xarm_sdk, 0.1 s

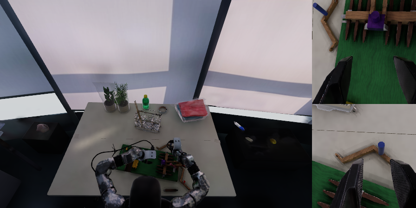R 404 -154 102, 75 19 -64, 15 -98 -11, 31. L 304 -14 121, 17 -60 -78, -97 1 -22, 50. Camera -104 -17 1073, 69 -1 -73, 2 -100 3
right.set_servo_cartesian([404.1, -153.8, 102.4, -169.8, -49.8, 1.0])
right.set_gripper_position(321)
left.set_servo_cartesian([303.9, -13.6, 120.8, -164.0, -35.6, -100.3])
left.set_gripper_position(523)

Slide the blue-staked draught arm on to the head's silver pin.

right.set_servo_cartesian([417.1, -157.9, 95.4, -174.1, -48.2, 4.2])
right.set_gripper_position(334)
left.set_servo_cartesian([304.9, -14.4, 122.8, -163.6, -36.0, -100.5])
left.set_gripper_position(531)
